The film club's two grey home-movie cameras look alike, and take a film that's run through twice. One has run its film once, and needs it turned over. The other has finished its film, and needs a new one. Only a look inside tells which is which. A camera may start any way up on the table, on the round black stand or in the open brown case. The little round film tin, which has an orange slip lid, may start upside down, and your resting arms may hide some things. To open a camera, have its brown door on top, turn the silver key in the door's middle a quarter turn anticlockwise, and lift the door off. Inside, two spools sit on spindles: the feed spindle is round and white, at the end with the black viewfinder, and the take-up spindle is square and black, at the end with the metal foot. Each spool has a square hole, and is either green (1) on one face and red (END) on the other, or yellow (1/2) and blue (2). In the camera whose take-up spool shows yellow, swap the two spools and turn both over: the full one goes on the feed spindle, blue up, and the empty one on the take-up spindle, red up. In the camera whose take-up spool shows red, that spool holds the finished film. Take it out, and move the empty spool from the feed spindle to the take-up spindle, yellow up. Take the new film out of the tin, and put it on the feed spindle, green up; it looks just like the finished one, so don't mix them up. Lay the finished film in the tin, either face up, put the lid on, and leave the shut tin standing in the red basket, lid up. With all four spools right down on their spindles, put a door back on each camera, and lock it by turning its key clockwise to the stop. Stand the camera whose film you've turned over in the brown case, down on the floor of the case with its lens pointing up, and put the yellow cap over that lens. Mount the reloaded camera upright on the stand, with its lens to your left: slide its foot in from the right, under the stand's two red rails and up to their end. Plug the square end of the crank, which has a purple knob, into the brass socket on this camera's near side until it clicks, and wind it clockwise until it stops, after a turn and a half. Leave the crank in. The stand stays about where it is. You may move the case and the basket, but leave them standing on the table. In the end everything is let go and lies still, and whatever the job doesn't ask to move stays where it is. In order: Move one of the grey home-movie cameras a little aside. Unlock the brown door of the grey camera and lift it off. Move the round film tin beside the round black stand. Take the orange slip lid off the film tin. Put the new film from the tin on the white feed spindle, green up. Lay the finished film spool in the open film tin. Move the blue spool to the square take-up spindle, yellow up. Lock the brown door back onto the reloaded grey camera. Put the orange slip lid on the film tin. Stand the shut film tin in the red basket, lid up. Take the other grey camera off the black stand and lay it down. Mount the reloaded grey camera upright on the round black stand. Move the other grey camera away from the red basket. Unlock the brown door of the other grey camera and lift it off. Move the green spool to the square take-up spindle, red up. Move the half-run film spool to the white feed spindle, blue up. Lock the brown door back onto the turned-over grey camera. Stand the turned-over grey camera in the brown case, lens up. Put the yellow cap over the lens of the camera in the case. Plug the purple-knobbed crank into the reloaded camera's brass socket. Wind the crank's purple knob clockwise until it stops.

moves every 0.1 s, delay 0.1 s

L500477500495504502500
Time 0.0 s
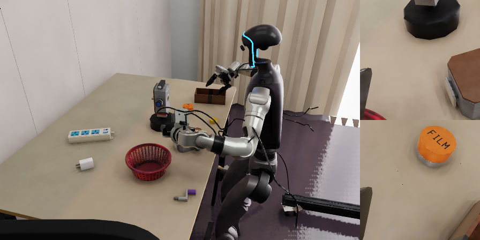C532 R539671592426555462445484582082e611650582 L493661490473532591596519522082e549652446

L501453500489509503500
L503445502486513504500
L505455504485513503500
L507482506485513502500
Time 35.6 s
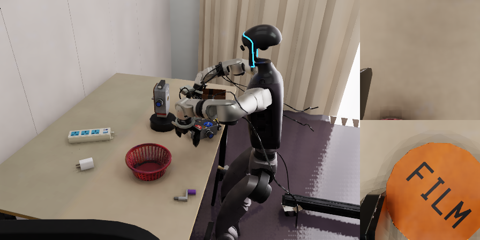C532 R510694583461589474445500584054e568634584 L510674486509598519571507430081e537619448

R499485500 L504499503
R498472495
R495462488498500502490
R496470487
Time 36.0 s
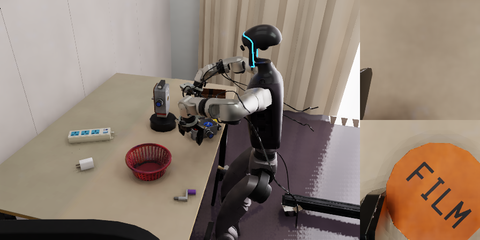C532 R510687583461589475446500584054e569631585 L511674487510598520570507429081e539618448

R495473482498501502490
R494471478499502502490
R492464472498502503490
R494474479
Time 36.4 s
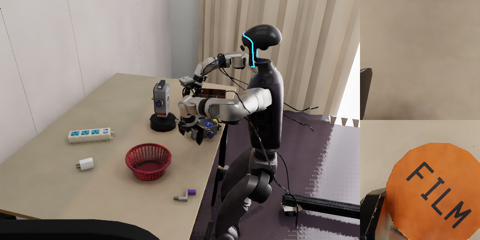C532 R509678576459588475447500585054e569626585 L511674487510597520570507429081e539618448

R494477476498502502490
R493476471499502502490
R491472462498502502490
R493479471
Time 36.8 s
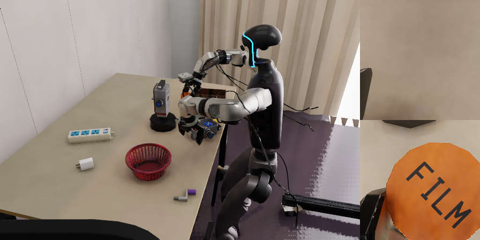C532 R507670568458587476450499587054e567623584 L511674487510597520570507429081e538618448

R493484470498501501490
R491485466498502502490
R490483457498502502490
R493486469498502502490e486504488
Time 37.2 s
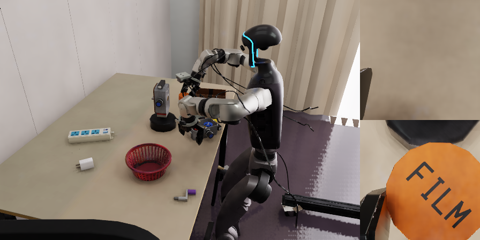C532 R504667557457587477452500588054e562623580 L511674487510597520570507429081e538618448

R493492469e484507486
R491496466499502501490
R490499458498502500490
R494499470
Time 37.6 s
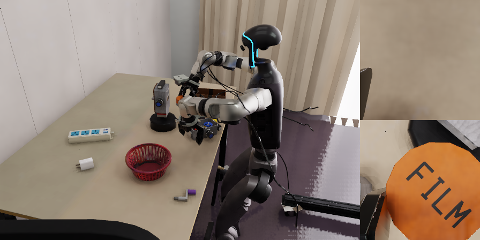C532 R502666547456587477453500588054e557625576 L511674487510597520570507429081e538618448

R493503473499502500490
R492508470
R491514462499501499490
R493509474
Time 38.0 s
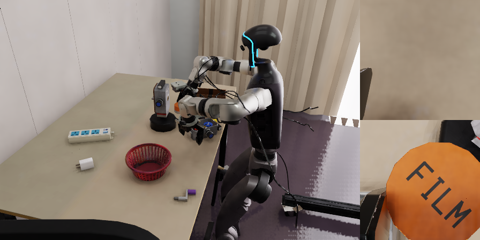C532 R499670535457587478455500589054e551628568 L511674487510597520570507429081e538618448

R494514476500501499490
R493519476
R493526467500500499490
R493518481
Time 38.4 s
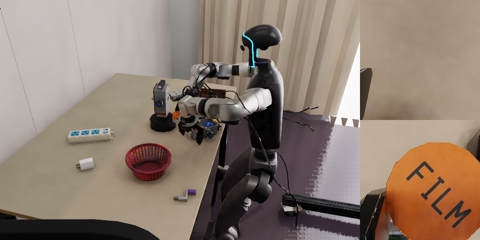C532 R498677525459589478455502589054e548631560 L511674487510597520570507429081e538618448

R493519483501501500490
R494521485
R495524482501499500490
R495520486
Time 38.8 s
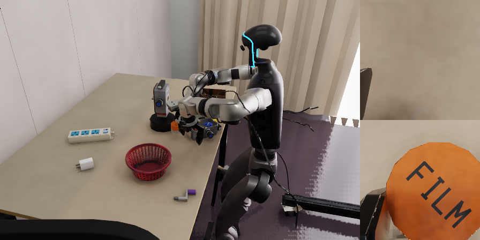C532 R497685519460589479456502590054e547634553 L511674487510597520570507429081e538618448

R495515489
R496512493
R498511496
R499510498
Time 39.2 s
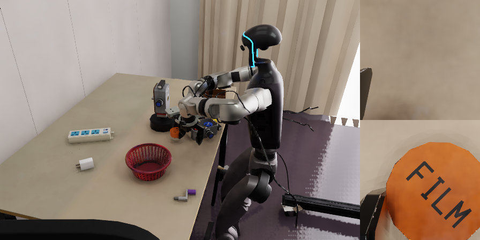C532 R496690518460589480457501590054e546636549 L511674487510597520570507429081e538618448

R499508496
R499506496
R499506496
R500507497
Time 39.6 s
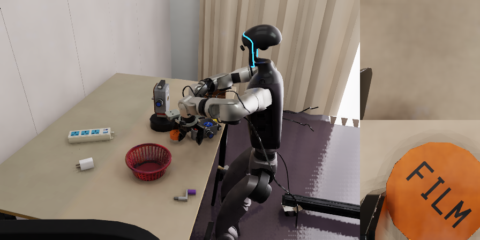C532 R495693518460589480457501590054e547638548 L511674487510597520570507429081e538618448

R500506496
R500503497
R500502497
R501502497
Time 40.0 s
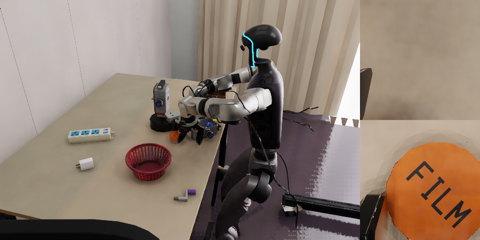C532 R495694517459589479457501590054e547638547 L511674487510597520570507429081e538618448

R501502497
R502502497
R502502497
R502502497
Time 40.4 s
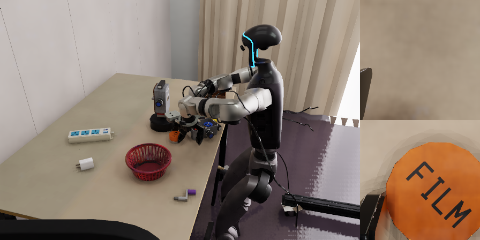C532 R495694517459589479457501590054e547638547 L511674487510597520570507429081e538618448

R502502497
R502502497502498499514 L500500500500500500487
R503502497502498499512 L500500500500500500487
R503501498501499500511 L500500500500500500492
R500498498
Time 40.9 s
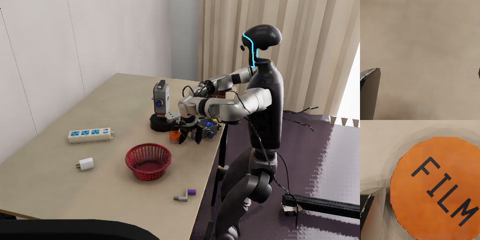C532 R496694517460589480456501590065e547638546 L511674487510597520570507429069e538618448

hold
hold
hold
R501497499
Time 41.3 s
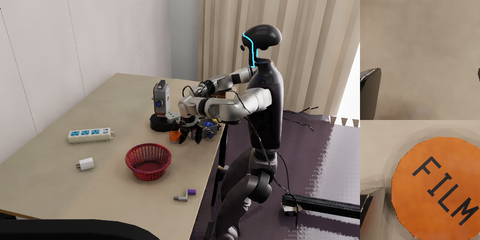C532 R495694517459589480456500590065e547638547 L511674487510597520570507429069e538618448

R502495500
R508483503
R514473506
R515465510499498499500
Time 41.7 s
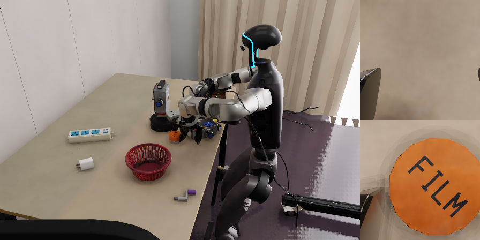C532 R496689519458589482458499591065e547637551 L511674487510597520570507429069e538618448

R512463511498497500500
R507473510498497501500
R501475513497496502500 L492504512500495498500
R497475520497496503500 L483508523500490497500
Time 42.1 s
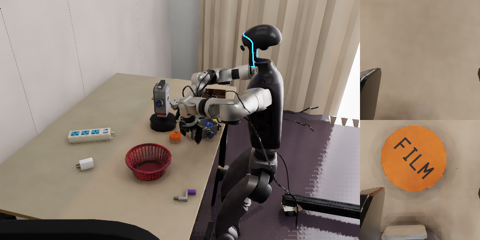C532 R499681523458588479455500589065e548635559 L511674488510597520571507430069e537619448

R493471529498496504500 L477511530499486496500
R495480519499496503500 L482507518499488498500
R499482521499496503500 L483506518497488499500
R502483527499495502500 L482506521495487499500
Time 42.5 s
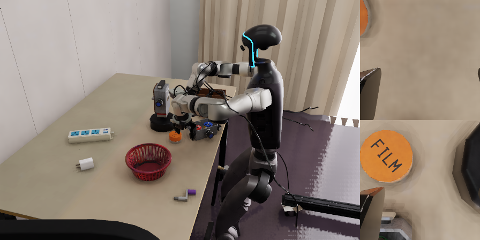C532 R498673531457586474451502587065e551629566 L504678497512597520579503439069e529623457

R502478537500495503500 L481508529494486498500
R502485521500495502500 L485505515495488499500
R506488523501495501500 L487503515494489501500
R510488527500494501500 L487502517493489503500
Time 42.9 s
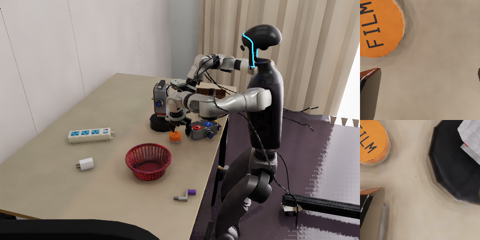C532 R500668541458586471447502584065e555625573 L500680506511598516586498450069e523625467

R511486536501494501500 L487503522492489503500
R509490523501495501500 L488502513493490503500
R509495518501496500500 L489500509493492504500
R511497515501497499500 L491498507494493505500
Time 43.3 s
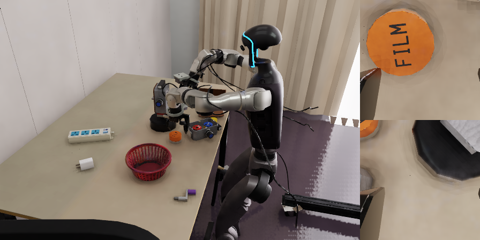C532 R503665551459586469442502581065e560621579 L497681513508599509591496458069e521625476

R510498518501498500500 L492498507494495505500
R509499513501497499500 L492497505495495504500
R507499512 L493497504496496504500
R506500510 L494497503497497504500
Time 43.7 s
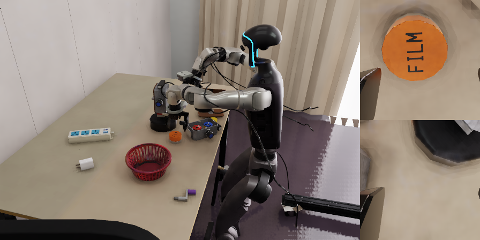C532 R507665556462587469440502580065e564620582 L496681517505600504593497463069e520625481

R504498509500499501500 L494498502497498504500
R504500509 L494498503497498504500
R504500510500500500500 L494497503497498503500
R504500509501500499500 L494497503497498503500
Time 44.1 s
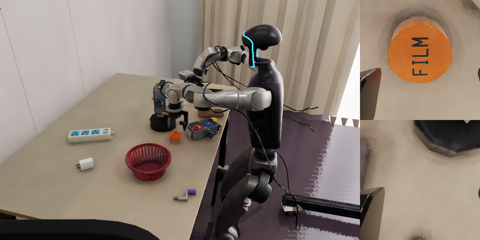C532 R509664558462587468439502579065e566620583 L496681518503600502594497465069e520625483

R503500507 L494497501498498503500
R501499505 L495497500498499503500
R499497503 L495497499
R498497503 L496497499
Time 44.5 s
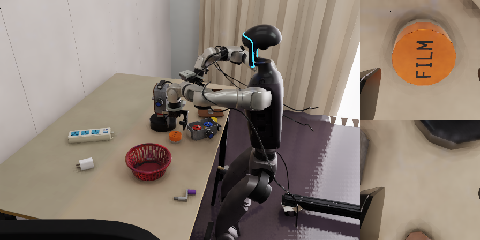C532 R510665559464588468438503579065e566620583 L495681519503600501594497467069e520625485

R498497503 L496498498
R498497503 L496497499
R498498502 L497498499
R499498501 L498499499
